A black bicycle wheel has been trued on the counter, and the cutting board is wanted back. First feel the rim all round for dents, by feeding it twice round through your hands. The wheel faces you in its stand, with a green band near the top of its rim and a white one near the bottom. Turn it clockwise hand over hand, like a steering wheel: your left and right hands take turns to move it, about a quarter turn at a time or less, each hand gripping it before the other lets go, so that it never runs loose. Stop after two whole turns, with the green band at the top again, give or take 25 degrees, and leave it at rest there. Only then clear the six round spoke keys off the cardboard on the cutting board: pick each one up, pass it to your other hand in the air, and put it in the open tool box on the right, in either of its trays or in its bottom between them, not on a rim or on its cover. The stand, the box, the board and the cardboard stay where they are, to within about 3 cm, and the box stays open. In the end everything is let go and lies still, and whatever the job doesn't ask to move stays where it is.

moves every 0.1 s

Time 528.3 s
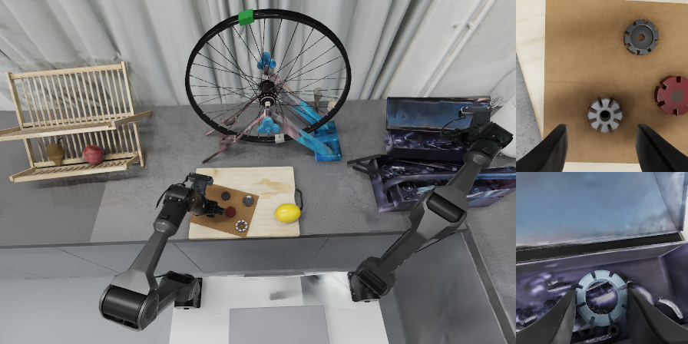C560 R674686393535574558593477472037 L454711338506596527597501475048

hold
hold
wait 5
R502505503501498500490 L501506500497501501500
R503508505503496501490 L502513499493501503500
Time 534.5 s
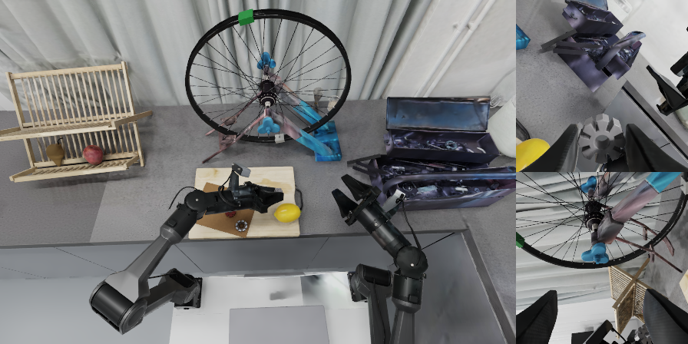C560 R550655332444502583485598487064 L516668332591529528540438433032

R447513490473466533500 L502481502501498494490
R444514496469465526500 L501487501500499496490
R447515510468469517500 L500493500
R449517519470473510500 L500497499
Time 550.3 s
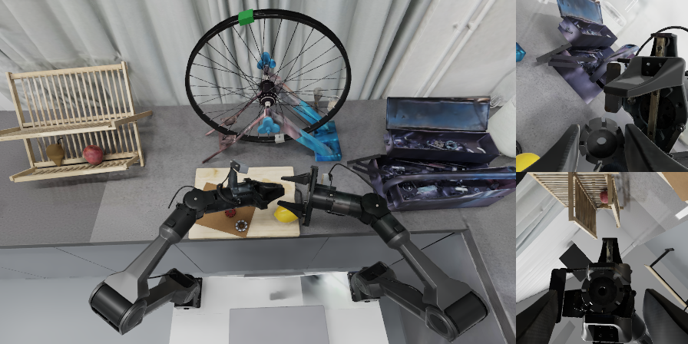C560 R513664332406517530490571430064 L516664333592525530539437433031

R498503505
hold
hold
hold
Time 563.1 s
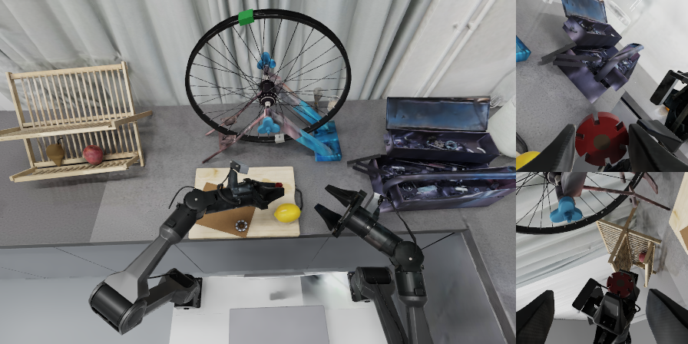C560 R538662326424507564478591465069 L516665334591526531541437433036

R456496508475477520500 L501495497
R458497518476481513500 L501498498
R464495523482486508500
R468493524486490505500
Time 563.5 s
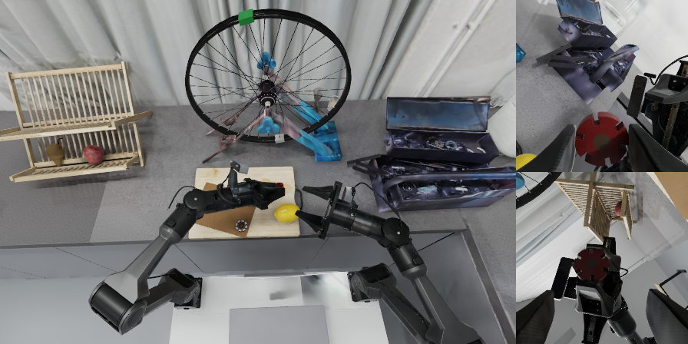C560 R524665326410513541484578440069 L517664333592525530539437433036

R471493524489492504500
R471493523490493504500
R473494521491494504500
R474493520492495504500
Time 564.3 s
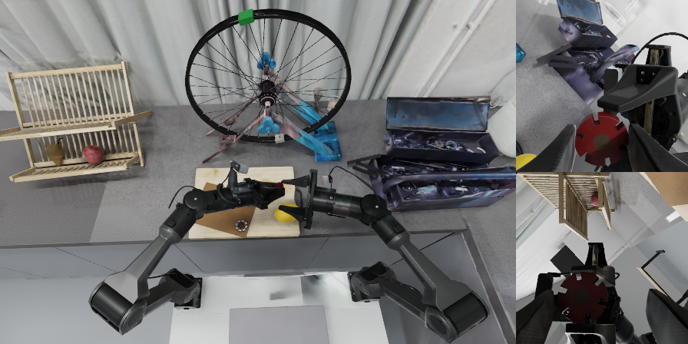C560 R513667330406520528494572430069 L516664333592525530539437433036

R496490510497502505500
R496490511497502505500
R497491509498502504500
R498494506499501503500
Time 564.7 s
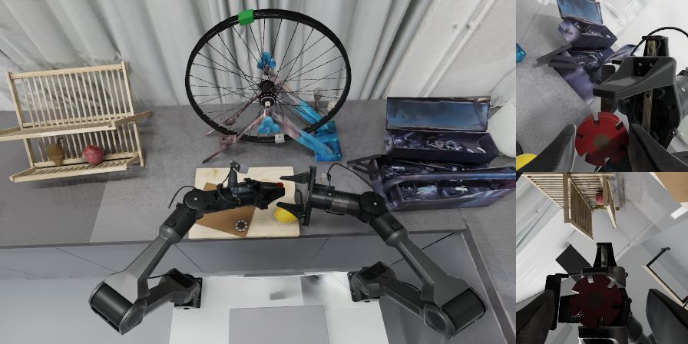C560 R512665333406518529491570429069 L516664333592525530539437433036

R500497503
R500498500
hold
hold
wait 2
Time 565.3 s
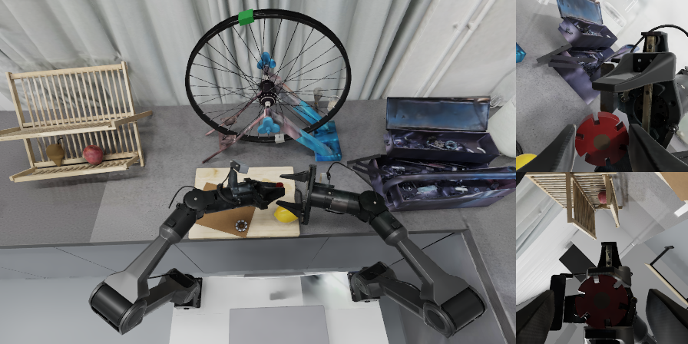C560 R512665333406517529490569429069 L516664333592525530539437433036

R500500499500500500460
R500500499500500500460
R500500499500500500460
R500500499500500500464
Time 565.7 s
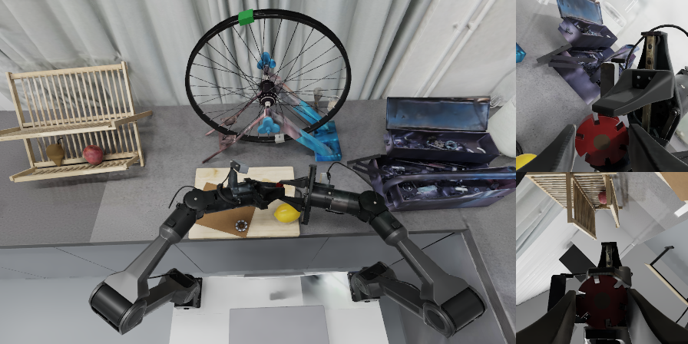C560 R512665333406517530490569429036 L516664333592525530539437433036

R500500499500500500464
R500500499500500500464
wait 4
L500500499500500500520
L500500500500500500520
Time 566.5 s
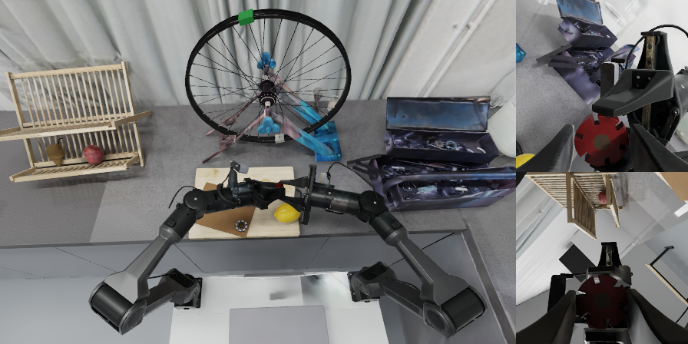C560 R512665333406517529490569429036 L517664333592525530539437433046

L500500500500500500516
hold
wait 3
L496500499
L492499498
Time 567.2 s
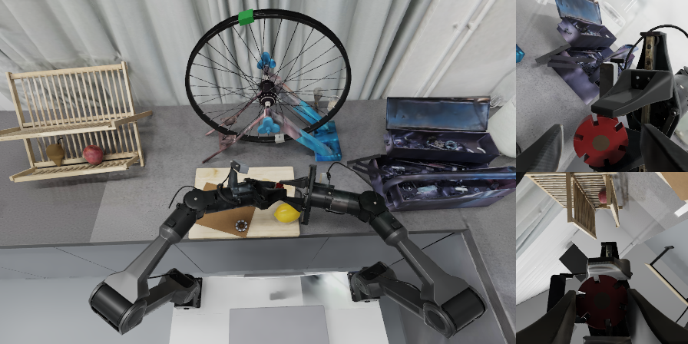C560 R512665333406517530490569429037 L517664333592524530538437433054

R505500499 L489499497
R509500497 L486498496
R517499496501500500490 L479504494499499504500
R523498493502499499490 L473511492498499508500
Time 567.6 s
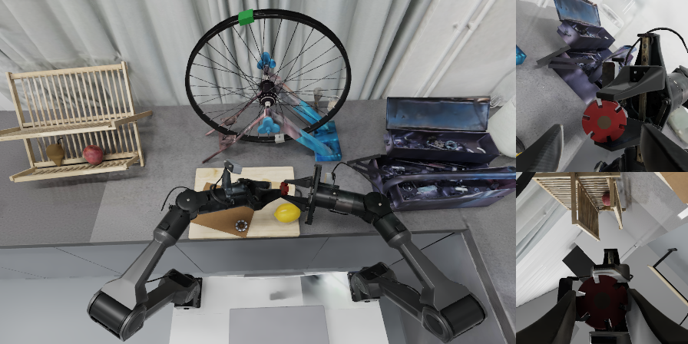C560 R516664333407516532488570430037 L512662332592525530539438432054

R533497499508504495490 L470529492496498517500
R541496505514510491490 L470546494495497525500
R551496517520518485490 L470559497494497533500
R557497526525523480490 L468565500493496536500
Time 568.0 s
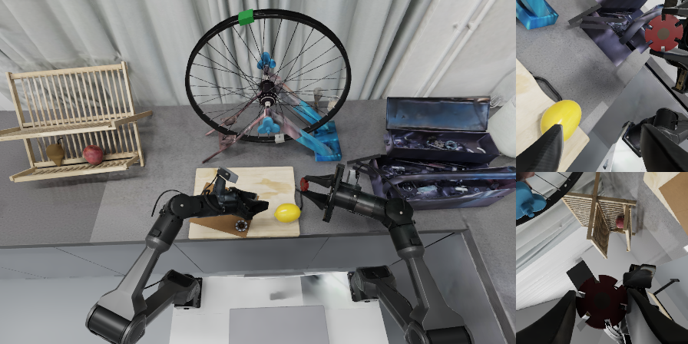C560 R531661337414519548487583445036 L502676328582551528555448434054

R564496535526526474490 L468565501494497538500
R570493539525528469490 L468562503495498538500
R576490542521527465490 L469559505498499539500
R580490544517525463490 L470557506500499539500
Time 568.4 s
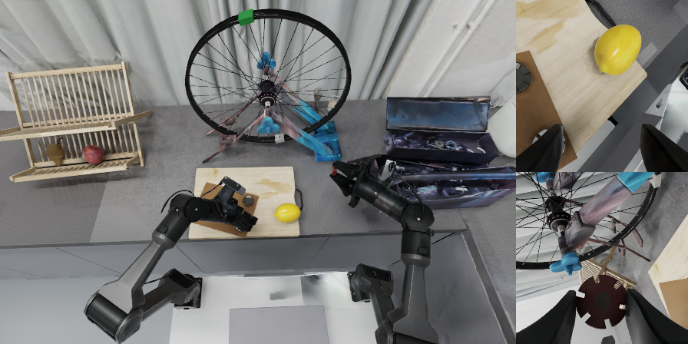C560 R554658348440526576507596473036 L492696324554582520570470435054

R583490545512521462490 L473550508502500535500
R586493547507518462490 L475543510504501531500
R589495548503514463490 L479534510505501525500
R590495548502512463490 L482528509505501520500
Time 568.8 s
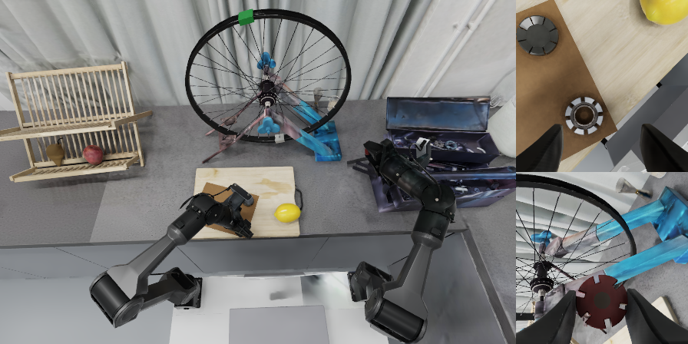C560 R580654363467537587542588479036 L485708324527594518573492432054

R591497545500509463490 L487519509504500514500
R593500543498507463490 L490512509504499509500
R595505539496506463490 L491508509504499506500
R594509535494505464490 L492506509504499504500
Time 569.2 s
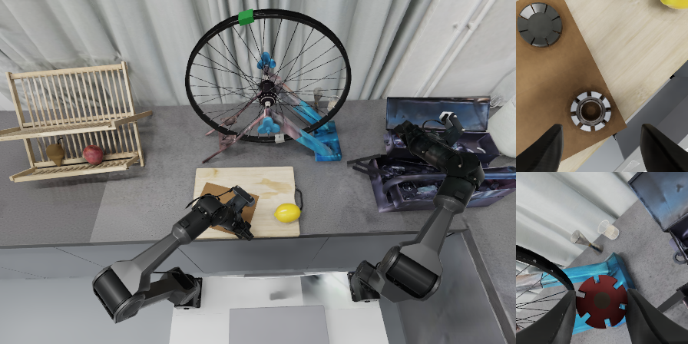C560 R607656377486549586572565474036 L484710324522596518573496432054

R594516529492503465490 L492506509504499504500
R593520525491502466490 L492506509504499504500
R592525520490501468490 L494504508504499504500
R590527516489500469490 L497503506503499502500
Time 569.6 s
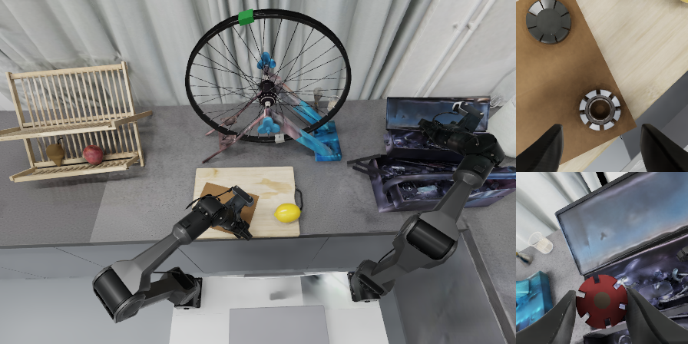C560 R635667387501562578589535471036 L482711325518596520574500432054

R588527513489499470490 L499501504
R586525511490498470490 L500501502
R579519509491498472490
R572512507493498473490
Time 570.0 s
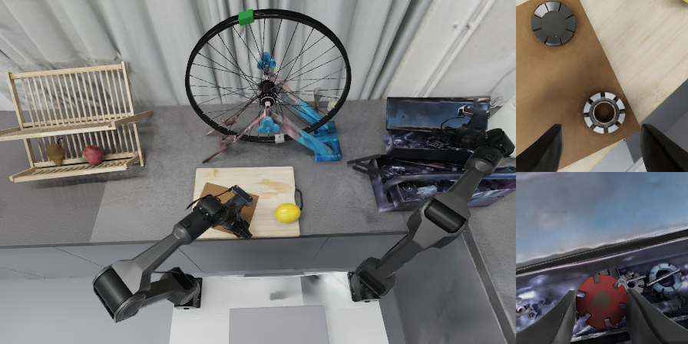C560 R659683393512572569596509474036 L482711326518596521574501432054

R558501504496499476490
R546492502498499479490
R530481499502501484490
R519473497504502487490
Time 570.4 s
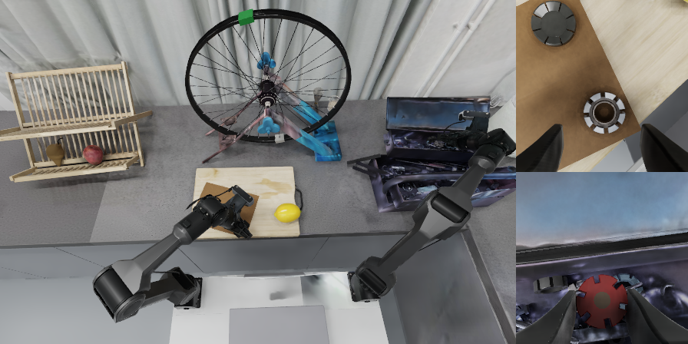C560 R670692396517575564598496479036 L482711326518596521574501432054

R513469496505503489490
R512467496505503489490
R511468496505503490490
R511470496505503490490
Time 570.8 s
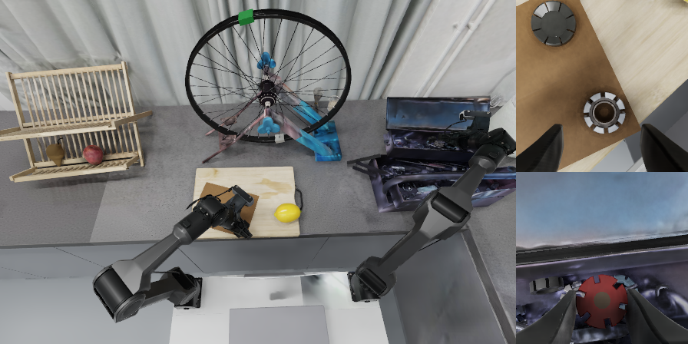C560 R671690396519574565598494479036 L482711326518596521574501432054

R509473496505503491490
R507477497504502493490
R504486498503501496490
R502496500
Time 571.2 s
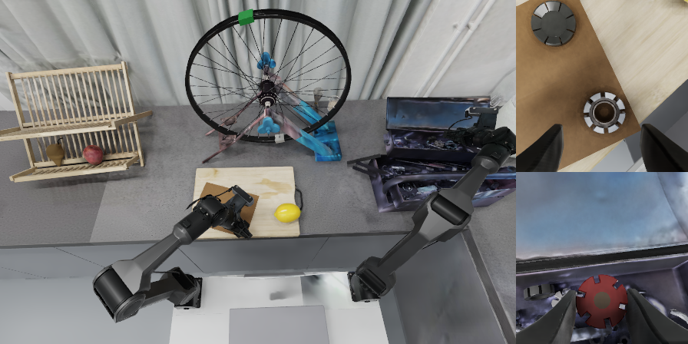C560 R673684395525570567597488477036 L482711326518596521574501432054

R501500501
hold
hold
hold
R502506501 L501506500497500503500
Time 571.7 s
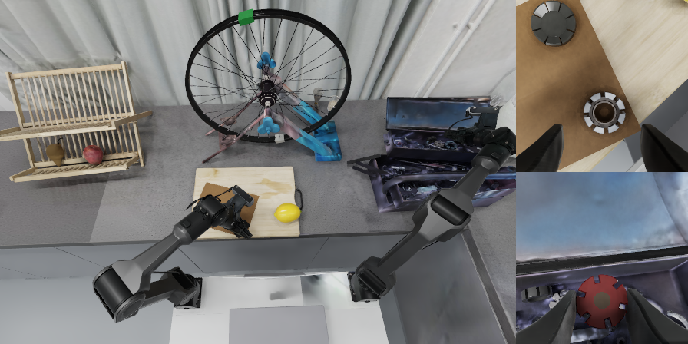C560 R674683395525569568596488477037 L482712326518596521574501432054

R504510501 L501511500494500505500
R506517503498500502490 L502517500492500507500
R507524505496500503490 L503519500492500508500
R506526507494500504490 L502517500494500506500
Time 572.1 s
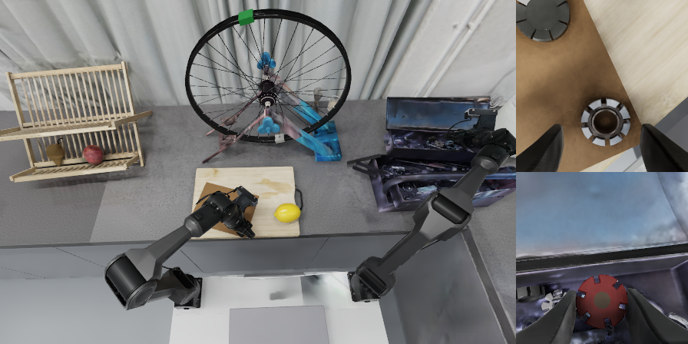C560 R676688396525570566596487477037 L483718326510599513574501432054

R504526506493500505490 L502514500497500503500
R500523505492500505490 L502510500
R498521504492500505490 L501510499
R496514503494500504490 L500507498
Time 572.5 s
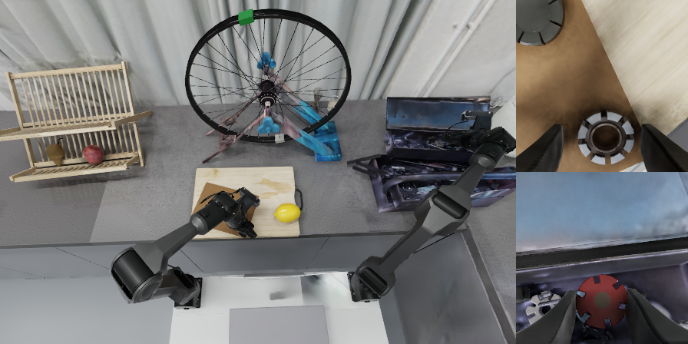C560 R677694398523575561597489477037 L483722327509599512574502432054

R496509501496500503490 L499503497
R496505500497500502490 L499501497
R496503500 L499501497
R495503500 L499501497
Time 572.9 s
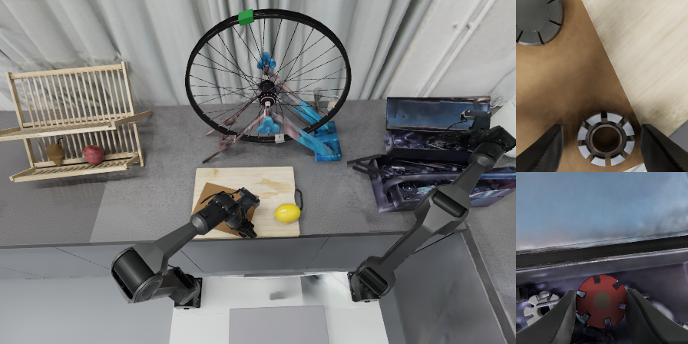C560 R677695398523577560597489477037 L483722327509599512574502432054

R495503500 L499501497
R496503500 L499501497
R498502500 L499501498
L499501498
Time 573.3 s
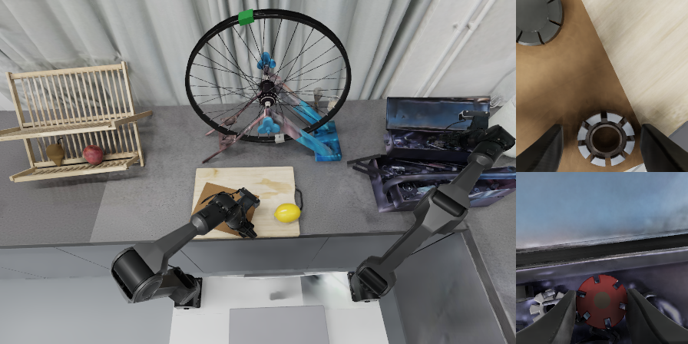C560 R676696398522578559597490478037 L483722327509599513574502432054

L499501498
L499500498
L499500498
L499501498
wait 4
R500500500500500500537 L499500499499500501460
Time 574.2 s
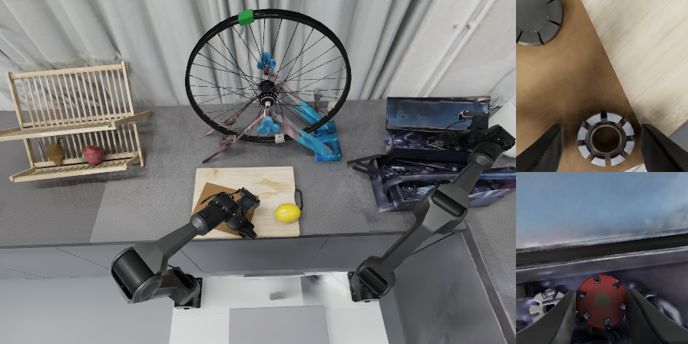C560 R676696398522578559597490478039 L483722327509599513573502432047

R500500500500500500537 L499500499499500501460
R500500500500500500530 L500500499499500500460
R500501500500500500511 L500500499499500500462
L500500499499500500462
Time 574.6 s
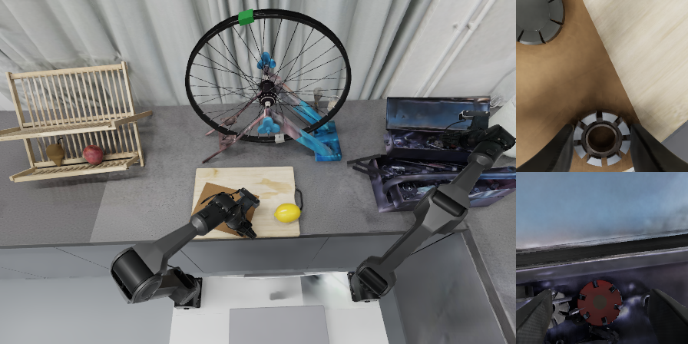C560 R676696398522578559597490478072 L483722327509599513573502432039

L500500499499500500462
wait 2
R499493497502500499500
R498485495505499498500
R496472492509500497500 L500495500501500498490
